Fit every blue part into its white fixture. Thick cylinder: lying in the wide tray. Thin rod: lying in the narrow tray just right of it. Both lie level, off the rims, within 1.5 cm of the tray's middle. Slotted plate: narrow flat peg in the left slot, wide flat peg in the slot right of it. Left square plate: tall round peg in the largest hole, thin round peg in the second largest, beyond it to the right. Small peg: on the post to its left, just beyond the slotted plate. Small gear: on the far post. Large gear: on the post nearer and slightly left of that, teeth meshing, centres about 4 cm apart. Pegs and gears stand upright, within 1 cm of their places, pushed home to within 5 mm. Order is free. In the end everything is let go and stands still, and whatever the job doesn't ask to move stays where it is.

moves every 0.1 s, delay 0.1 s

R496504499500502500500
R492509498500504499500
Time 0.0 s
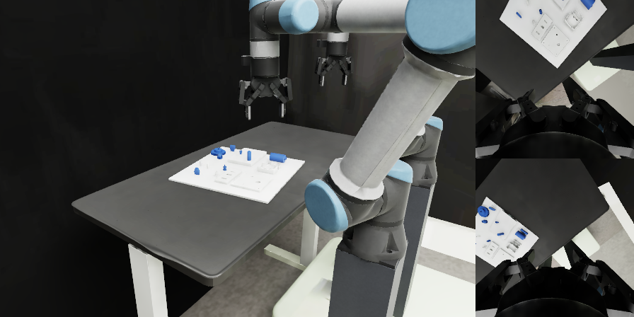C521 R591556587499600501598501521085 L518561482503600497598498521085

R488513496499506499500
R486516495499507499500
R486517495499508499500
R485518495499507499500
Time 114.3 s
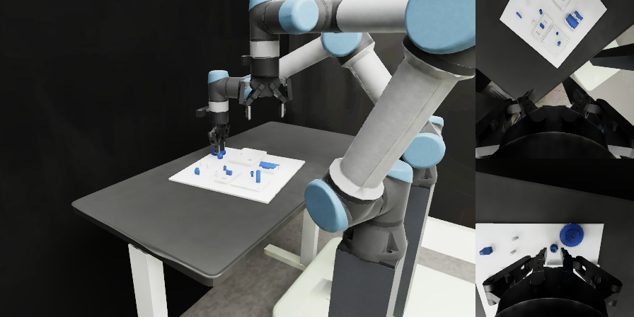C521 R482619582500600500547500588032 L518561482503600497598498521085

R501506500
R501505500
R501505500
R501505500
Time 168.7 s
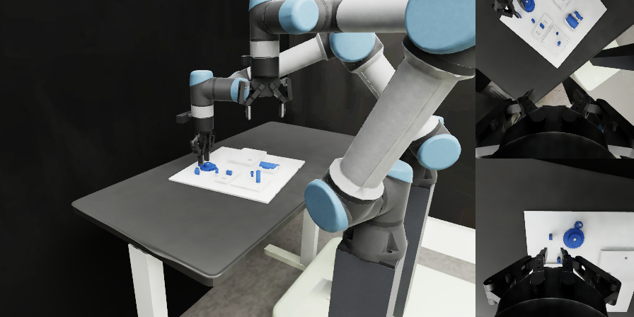C521 R469614541499600500546500589030 L518561482503600497598498521085

R491506501
R492506501
R493506501
R494505501
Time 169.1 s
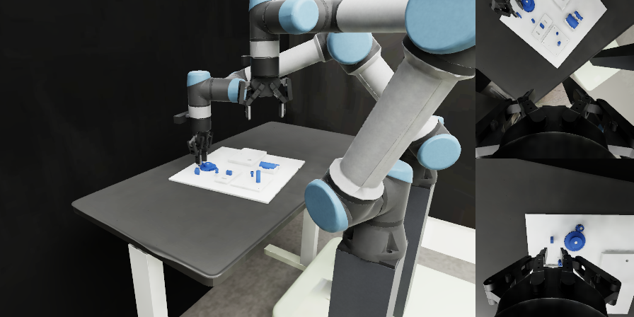C521 R467614541499600500546500589030 L518561482503600497598498521085

R494505501
R495505501
R495505501
R496505501
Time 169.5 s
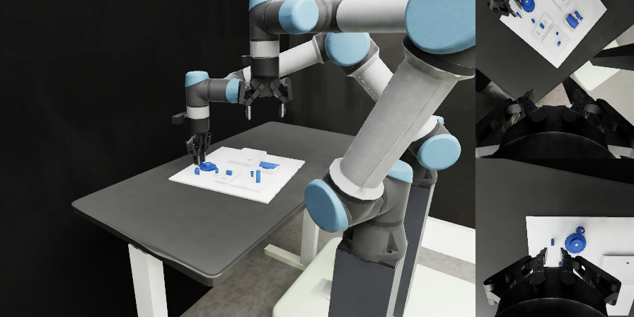C521 R465615541499600500546500589030 L518561482503600497598498521085

R496505501
R496505500
R496505500
R496505500
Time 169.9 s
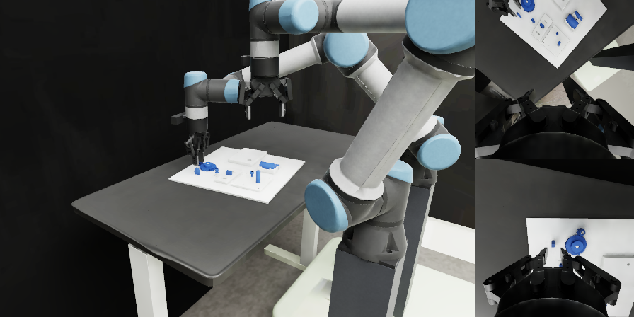C521 R464615542499600500546500589030 L518561482503600497598498521085

R496505500
R497505501
R497504501
R497504501
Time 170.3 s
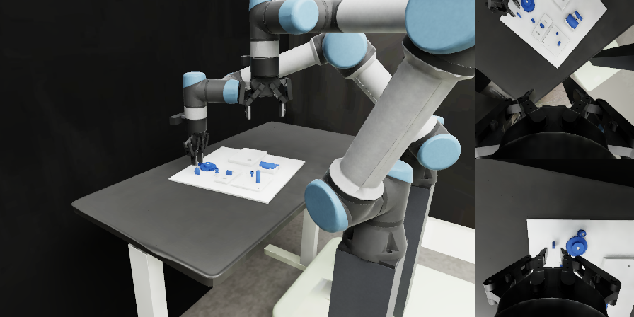C521 R463615542499600500546500589030 L518561482503600497598498521085

R497504501
R498504500
R499504500
R500504500
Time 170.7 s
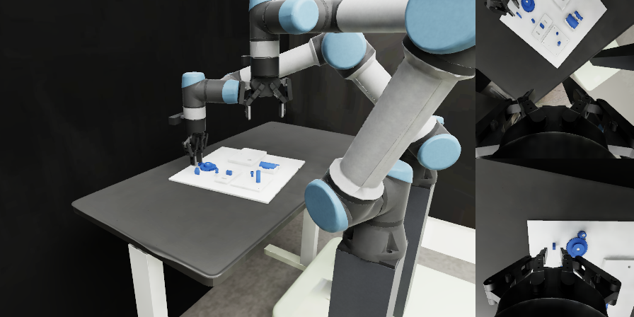C521 R462615542499600500546500589030 L518561482503600497598498521085

R500504500
R500504500
R500503500
hold
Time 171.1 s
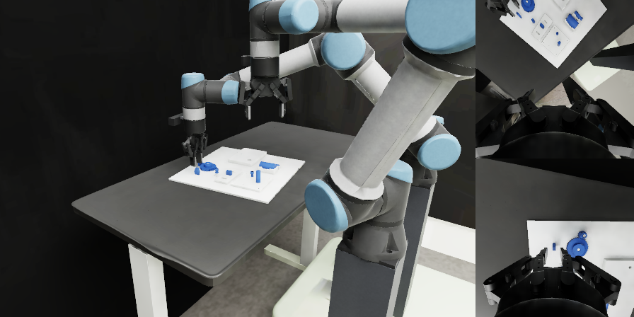C521 R462616542500600500546500589030 L518561482503600497598498521085

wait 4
R500501500
R500504500
R500506500
R501507500
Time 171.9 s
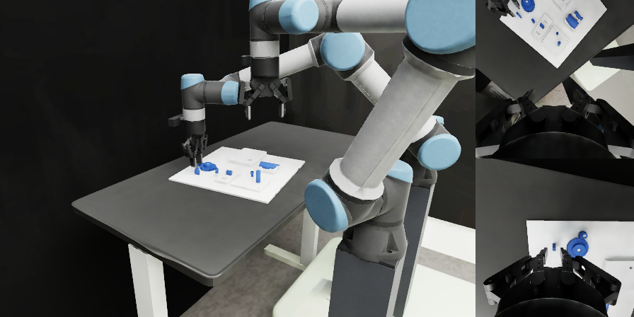C521 R462617542500600500546500589030 L518561482503600497598498521085

R501508500
R501508501500499500500
R501508501
R501507501
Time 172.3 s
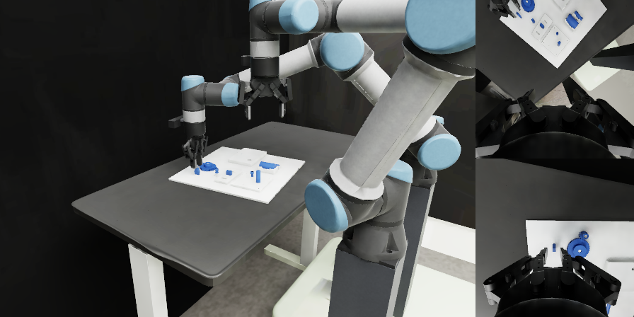C521 R462618542500600500546500589030 L518561482503600497598498521085

R501506501
R501506501
R500506501
R500506501
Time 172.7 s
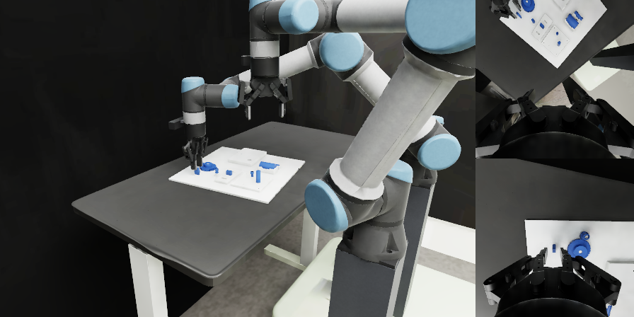C521 R463619542500600500546500589030 L518561482503600497598498521085

R500506501
R500506501
R501505501
R501505501
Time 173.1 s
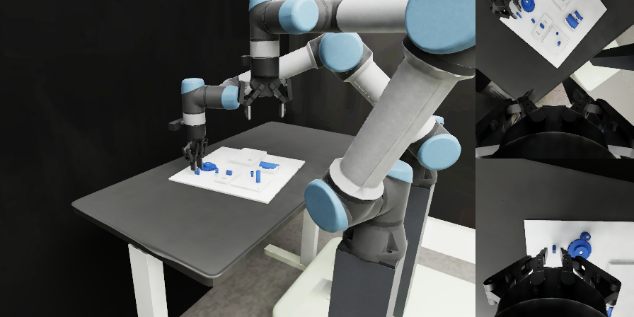C521 R462621542500600500546500589030 L518561482503600497598498521085

R501505501
R501506501
R500506501
R500505501
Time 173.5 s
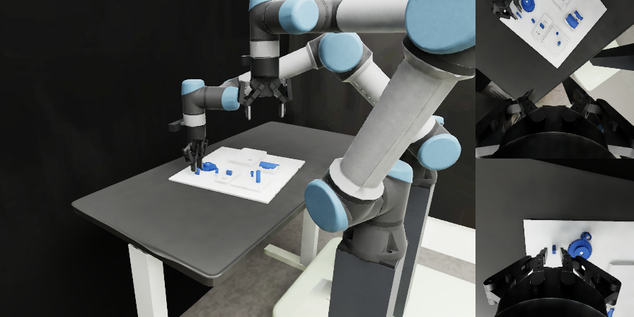C521 R463621542500600500546500589030 L518561482503600497598498521085

R500503501
R500502501
hold
hold
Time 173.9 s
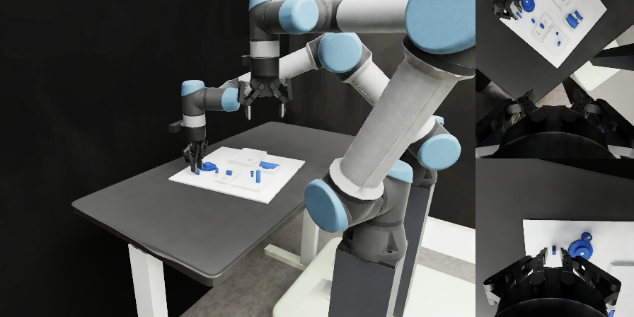C521 R462622542500600500546500589030 L518561482503600497598498521085

R501501501500500500470
R501501501500500500470
R501501501500500500470
R500500500
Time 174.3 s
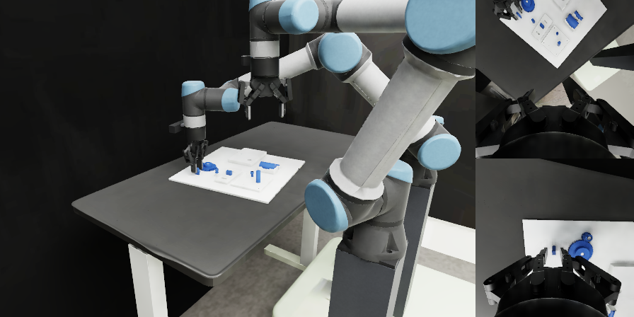C521 R463623542500600500545500589024 L518561482503600497598498521085

R500499500500500500481
R500499500500500500492
R500499500500500500491
R500499500500500500491
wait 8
R503494498
R506489497
R509485495
